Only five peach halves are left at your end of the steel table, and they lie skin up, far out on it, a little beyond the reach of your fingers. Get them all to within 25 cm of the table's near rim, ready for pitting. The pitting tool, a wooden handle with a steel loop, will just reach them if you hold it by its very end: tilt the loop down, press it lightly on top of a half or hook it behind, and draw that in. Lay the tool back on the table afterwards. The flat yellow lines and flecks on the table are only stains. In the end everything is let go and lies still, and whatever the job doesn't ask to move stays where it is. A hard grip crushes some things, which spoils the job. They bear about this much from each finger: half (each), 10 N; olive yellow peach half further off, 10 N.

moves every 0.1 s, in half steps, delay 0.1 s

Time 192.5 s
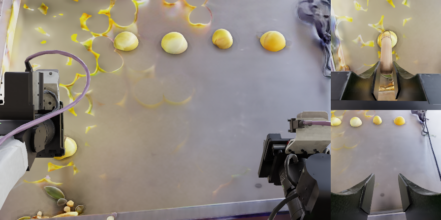C555 R557679356499522598600500501048 L447693360499579562600500502023

L505452493534502500490
L506434519546502500490
L511428555556504499490
L516430579561504500490
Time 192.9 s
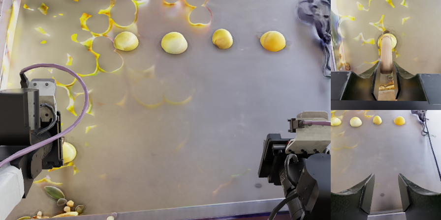C555 R557679356499522598600500501048 L447690359499569573600500502023

L522446596552504499490
L529462603542506499490
L532484607532506498490
L525488586522504499490
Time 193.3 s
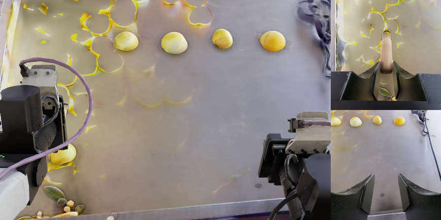C555 R557679356499522598600500501048 L450688372500554584600500500023

L525474590524504499490
L526464595526504499490
L530470609526506499490
L525480584520504499490
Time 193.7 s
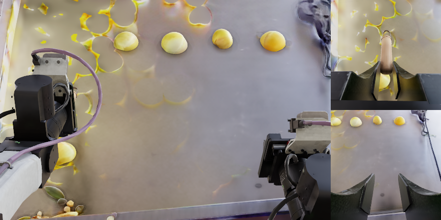C555 R557679356499522598600500501048 L452688384502547588600499498023

L526488581518504500490
L529486585520504499490
L533484603522506499490
L528486581518504500490
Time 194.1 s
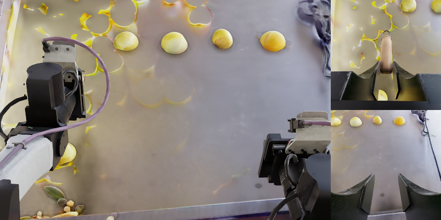C555 R557679356499522598600500501048 L455690396503541591600499497023

L528488579518504500490
L529488583520504499490
L533488599522506499490
L528492577518506500490
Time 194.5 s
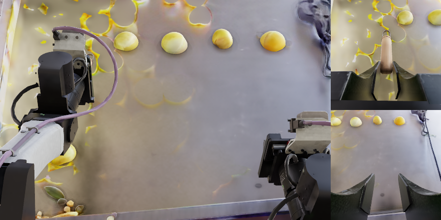C555 R557679356499522598600500501048 L458691406505536593600499495023

L530494575516506500490
L531492573516506500490
L534488578518506500490
L535496566514506500490
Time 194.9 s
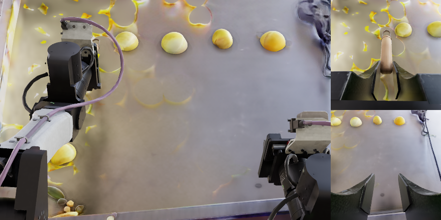C555 R557679356499522598600500501048 L461692419506529596600499494023

L528496549510506501490
L531496536508506501490
L534494526506508501490
L537496522506508501490
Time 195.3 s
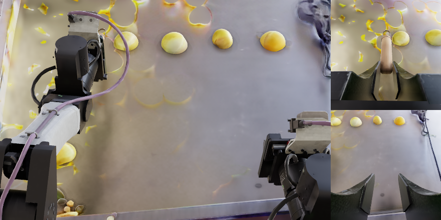C555 R557679356499522598600500501048 L463692424507525597600499493023

L538500517504508501490
L536504516502508502490
L532504516504508501490
L530504516504508501490
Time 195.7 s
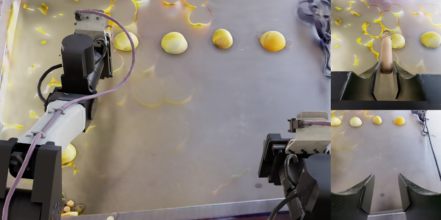C555 R557679356499522598600500501048 L467692425509524597600499491023

L528504517502506502490
L526502515502506502490
L522498511502506502490
L519502508
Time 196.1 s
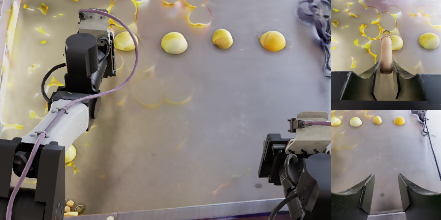C555 R557679356499522598600500501048 L468692427510523597600499490023

L517504506
L515504506
L515504506
L515504506
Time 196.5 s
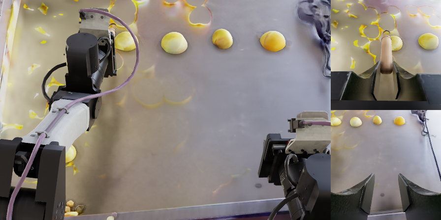C555 R557679356499522598600500501048 L469692427510523597599499490023

L512506502
L506506501
L502504500
hold
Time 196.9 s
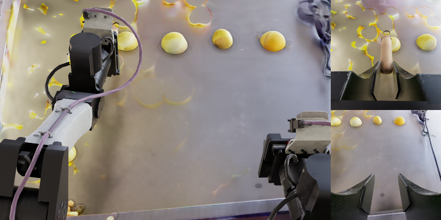C555 R557679356499522598600500501048 L470692428511522597599499489023

hold
hold
hold
hold
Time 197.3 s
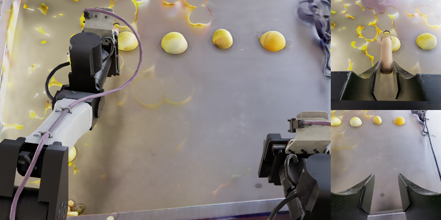C555 R557679356499522598600500501048 L470693428511523597599500488023

hold
hold
L509500525
L520500550500502500490
L528504561
